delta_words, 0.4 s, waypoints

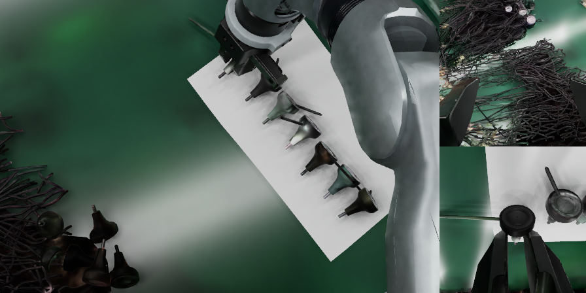R 26 686 183, -20 96 -18, 62 -2 -78, 11. L -337 526 -33, 4 57 82, 100 -2 -4, 82. Camera 717, 2 99 14, 100 -2 0

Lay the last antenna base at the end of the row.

R right 6 down 6 away 4 tipaway 1 tipright 1 close 11
